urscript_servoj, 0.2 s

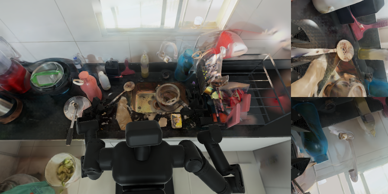R joints 41 -41 -32 -152 21 21 18, 447 -315 268, 98 17 -10, 15 -32 94, 56. L joints 7 13 16 -125 -13 43 -65, 460 240 33, 66 -57 -49, -66 -75 0, 41. Camera -101 -14 1185, 46 -1 -89, -2 -100 0
servoj([0.7127, -0.7137, -0.5637, -2.6446, 0.3629, 0.3737, 0.3095]) # right
rq_move(123) # right
servoj([0.1135, 0.2336, 0.2709, -2.1826, -0.2316, 0.7574, -1.1368]) # left
rq_move(159) # left

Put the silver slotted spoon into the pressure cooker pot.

rq_move(122) # right
rq_move(168) # left
